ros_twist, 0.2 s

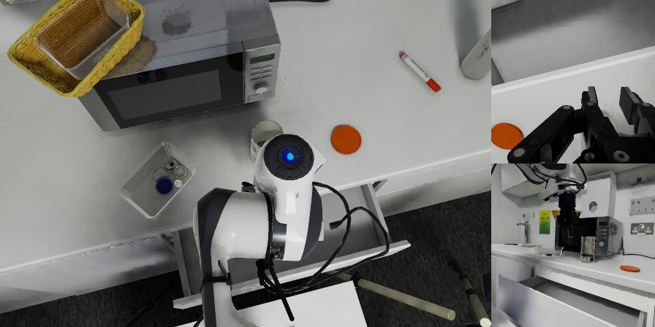R 358 -116 132, 9 -1 -100, 24 97 1, 30. Camera 140 -8 1050, 31 -7 -95, -22 -97 0

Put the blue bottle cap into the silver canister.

twist: {linear: {x: 0.056, y: 0.129, z: -0.013}, angular: {x: -0.04, y: 0.03, z: 0.48}}
gripper: {position: 0.030}
